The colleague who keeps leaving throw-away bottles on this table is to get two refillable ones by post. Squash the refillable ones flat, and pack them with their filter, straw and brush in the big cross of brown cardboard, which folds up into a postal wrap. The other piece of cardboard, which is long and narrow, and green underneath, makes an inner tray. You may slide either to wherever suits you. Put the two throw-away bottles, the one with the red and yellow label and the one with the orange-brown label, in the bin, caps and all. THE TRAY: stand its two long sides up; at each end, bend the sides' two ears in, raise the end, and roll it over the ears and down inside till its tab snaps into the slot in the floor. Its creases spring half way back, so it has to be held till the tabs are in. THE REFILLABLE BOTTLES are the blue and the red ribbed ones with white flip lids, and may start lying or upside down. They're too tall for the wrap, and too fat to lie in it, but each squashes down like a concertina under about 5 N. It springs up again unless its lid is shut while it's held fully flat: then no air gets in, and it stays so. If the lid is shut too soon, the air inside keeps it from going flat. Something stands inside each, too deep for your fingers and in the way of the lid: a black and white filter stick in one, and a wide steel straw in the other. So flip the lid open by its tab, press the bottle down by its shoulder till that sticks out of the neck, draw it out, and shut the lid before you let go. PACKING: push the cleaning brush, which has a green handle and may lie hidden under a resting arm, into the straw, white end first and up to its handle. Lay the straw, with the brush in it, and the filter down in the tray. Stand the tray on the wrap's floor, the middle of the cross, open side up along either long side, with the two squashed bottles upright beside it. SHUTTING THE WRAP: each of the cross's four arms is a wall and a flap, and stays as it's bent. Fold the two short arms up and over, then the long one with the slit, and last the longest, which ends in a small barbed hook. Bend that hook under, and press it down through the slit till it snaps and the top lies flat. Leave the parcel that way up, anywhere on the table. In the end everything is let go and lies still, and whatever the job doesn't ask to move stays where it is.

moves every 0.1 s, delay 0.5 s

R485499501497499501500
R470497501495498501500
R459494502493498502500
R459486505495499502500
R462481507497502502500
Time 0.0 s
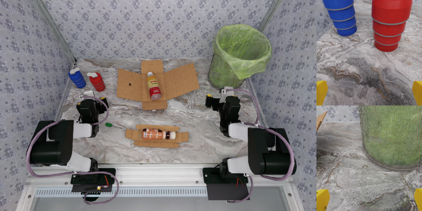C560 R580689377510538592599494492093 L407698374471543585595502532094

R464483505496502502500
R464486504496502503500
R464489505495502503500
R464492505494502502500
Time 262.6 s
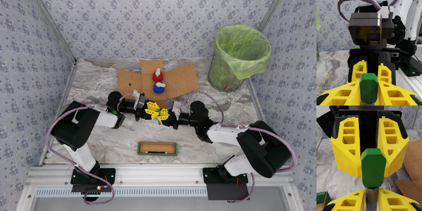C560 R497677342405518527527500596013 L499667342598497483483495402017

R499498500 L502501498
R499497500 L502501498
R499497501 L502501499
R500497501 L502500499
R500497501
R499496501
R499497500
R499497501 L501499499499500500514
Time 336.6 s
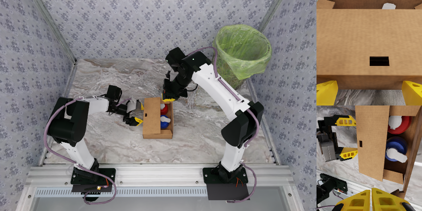C560 R506662351461592497592539501000 L477703355586552499501497400071

R500500500503501502500
R500501500
hold
hold
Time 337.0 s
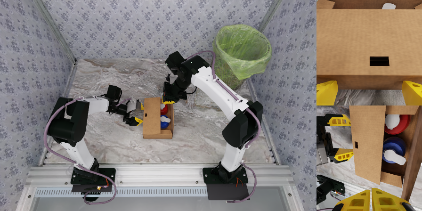C560 R506666351461592497592539501000 L477703355586552499501497400071

R500497499
R500496500
R500496499
R501496499
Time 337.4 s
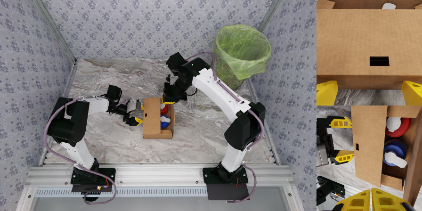C560 R506667352460591498591540502000 L477703355586552499501497400071

R501496499
R500496499
R500497500
hold
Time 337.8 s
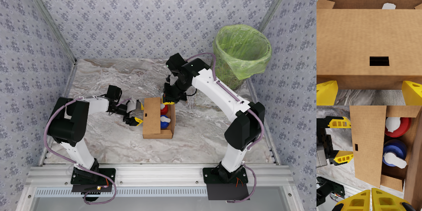C560 R506667352460591499591540501000 L477703355586552499501497400071

hold
hold
R502485500
R504471500
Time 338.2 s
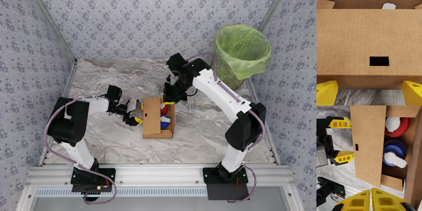C560 R506666351459591499591541501000 L477703355586552499501497400071

R503472500
R503484499
R504503496495500497500
R505507496495500497500
R503506498496500497500
R502505499496500498500
R502505500497500498500
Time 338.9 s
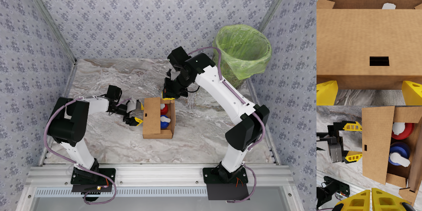C560 R505657353456590504590544503000 L477703355586552499501497400071

R500505501
R500505502
R499504503
R499501503
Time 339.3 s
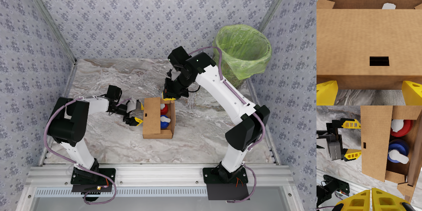C560 R506658351458591502591542502000 L477703355586552499501497400071

R500500502
hold
hold
hold
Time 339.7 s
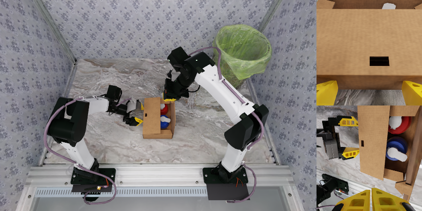C560 R506659351459591500591541501000 L477703355586552499501497400071

hold
R515500499500499503500
R530500499500499507500
R536500497500499508500
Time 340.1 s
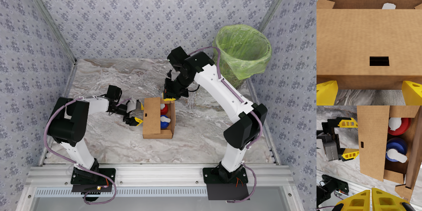C560 R506659352459591500591541501000 L477703355586552499501497400071

R537493495502498512500
R532487494505495516500
R524490493505494515500
R512506495505495515500
R498521494505494515500
R491525494504495515500
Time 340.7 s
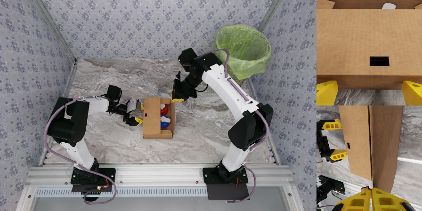C560 R519662353458591498591542495000 L477703355586552499501497400071

R490511500506496513500
R490495505508497511500
R476487505509497509500
R462488501507498507500
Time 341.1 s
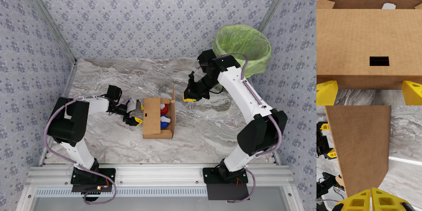C560 R528666351450586497586550495000 L477703355586552499501497400071

R451491499505498505500
R447493499503500504500
R450497504503502502500
R451501509503504500500
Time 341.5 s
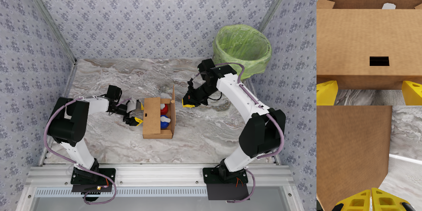C560 R527672352445583497584555497000 L477703355586552499501497400071

R450509510503503499500
R451514510503504498500
R455520510503504497500
R460522510503504497500
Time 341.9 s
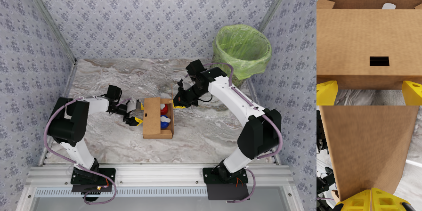C560 R513671349444583496583556502000 L477703355586552499501497400071

R470517509503503498500
R475516509503503498500
R479514509504503498500
R479515509504502498500
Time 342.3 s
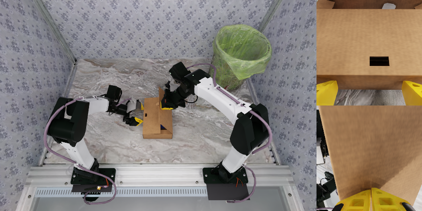C560 R500676349448586496586552502000 L477703355586552499501497400071

R481513509504502499500
R483511509504502500500
R484509508504502501500
R485508508504502501500
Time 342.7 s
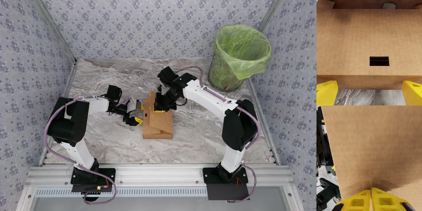C560 R494682349453588496588547501000 L477703355586552499501497400071

R485510507503501501500
R486511506503501500500
R486511506503501500500
R487508506503501501500
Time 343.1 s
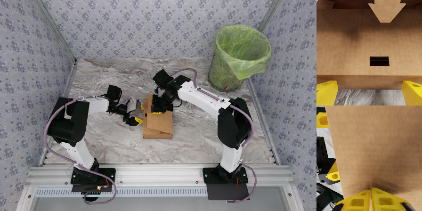C560 R492686349456590496590544501000 L477703355586552499501497400071

R488505506503501501500
R489503506503501502500
R489503505503501502500
R489503505503501502500
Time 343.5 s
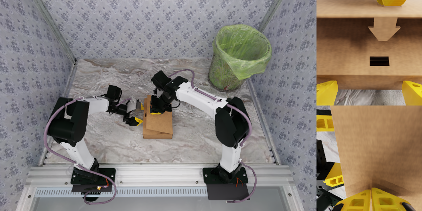C560 R490689350457590496590543501000 L477703355586552499501497400071

R490503504502501501500
R492503503
R495501502
R497499502
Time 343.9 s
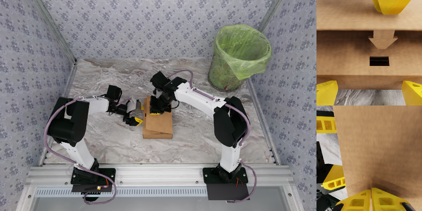C560 R490689350457590497590543501000 L477703355586552499501497400071

R499498501
hold
hold
hold
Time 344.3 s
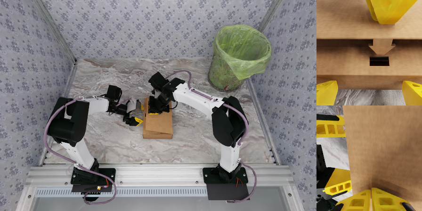C560 R488691351457590499590543501000 L477703355586552499501497400071

hold
R500503500
R499508499
R499512499
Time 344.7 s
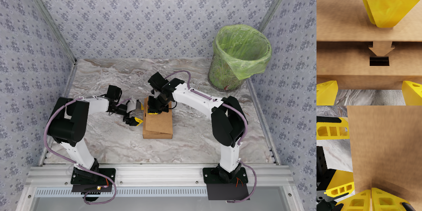C560 R487690351456590499590544501000 L477703355586552499501497400071

R499516499
R500519498
R502522496
R503523494
R504523494498500498500
R505524494498500498500
R505525493497500497500
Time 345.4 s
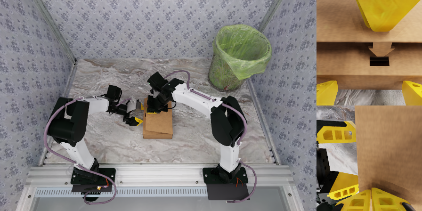C560 R486691353454589501589546502000 L477703355586552499501497400071

R506524493497500497500
R506522493497500497500
R507520493497500497500
R507519493497500497500
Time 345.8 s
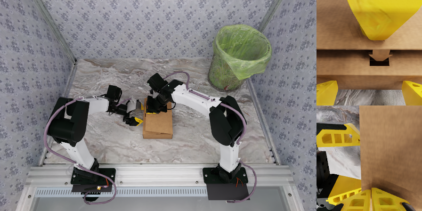C560 R485693353453588502589546503000 L477703355586552499501497400071

R507518493496500496500
R507518492496500496500
R507518492496500496500
R507516492496500496500
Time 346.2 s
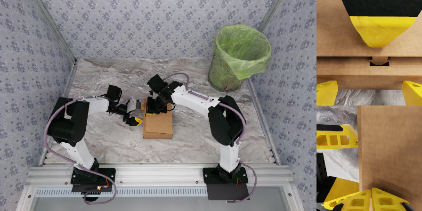C560 R485694353453588502588547503000 L477703355586552499501497400071

R507514492496500496500
R506509494497500497500
R506509493497500497500
R509494493497500497514 L488494500
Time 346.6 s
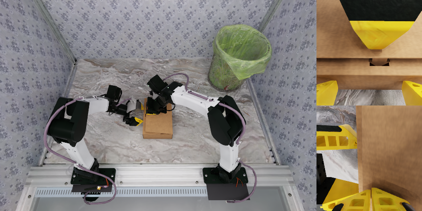C560 R485695353453588502588547503000 L477703355586552499501497400071

R511480493497500497507 L475489500
R513471494497500497500 L470486499
R530463495497500496513 L467472497
R540452498500500499517 L469459492500503498500
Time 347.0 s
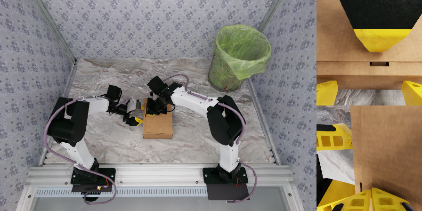C560 R485696353453588502588547502000 L477703355586552499501497400071

R541450501502500501528 L480462490500504497500
R535451500503499502519 L491471488500504497500
R523458496504497503510 L499485485498504497500
R516465494503496504500 L502491486498503498500
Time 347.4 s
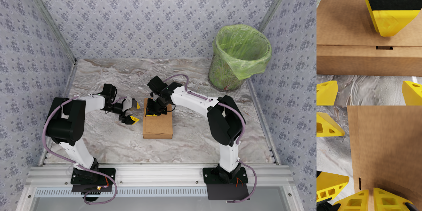C560 R487696351456590498590544501011 L468701358584554501503497400071

R513467494503496504500 L502491490499502497500
R512466495504497505500 L502490493500501497500
R512465496504497505500 L502491494
R511465496504497506500 L501493496
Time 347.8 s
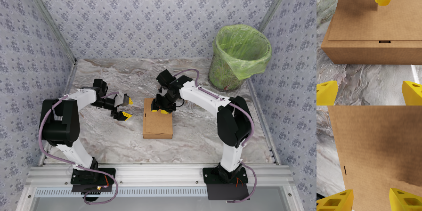C560 R498689353459591499591541497039 L463694358584554501502498400071

R511467495503497505500 L501497497
R508468495503498506500 L500501498
R505469495503498506500 L500503498
R503469495503498506500 L500503498
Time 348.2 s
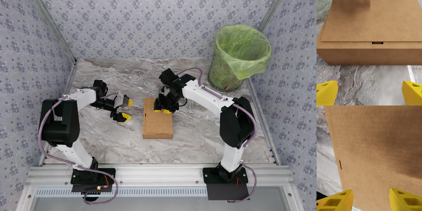C560 R501687352460592498592540498039 L463692356585552499501498400071

R502470495503497506500 L500503498
R502471495503497506500 L500503499
R502470496504498507500
R501472497504498506500
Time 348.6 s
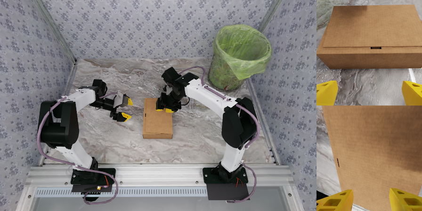C560 R503686352460592498592540498039 L463691356586551499500498400071

R500479499503499505500
R499490499501499502500
R498497501
R498498503
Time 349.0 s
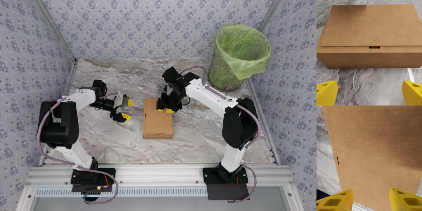C560 R503684352459591497591541499039 L463691355586551499500497400071

R498499503
R498501503
R499503502
R499503502
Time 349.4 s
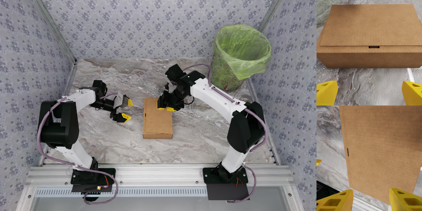C560 R504679350456590499590544501039 L463691355586551499500497400071

R499503502
R499503502
R499503501
R499503501
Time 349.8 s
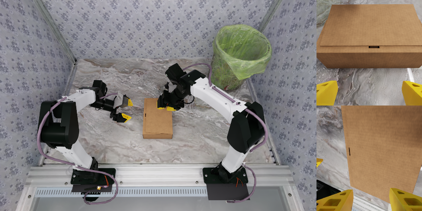C560 R504678351456590499590544501039 L463691355586551499500497400071

R499503501
R499503501
R499503501
R499502501
hold
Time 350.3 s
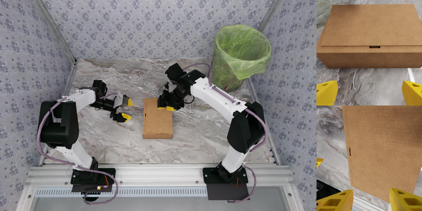C560 R504678351456590499590544501039 L463691355586551499501498400071

hold
hold
hold
hold
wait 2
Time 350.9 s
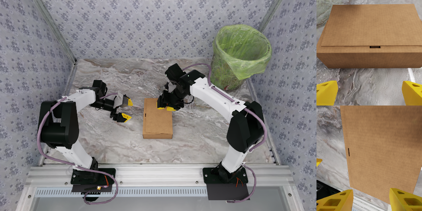C560 R504679351456590499590544501039 L463691355586551499501498400071

hold
hold
hold
hold
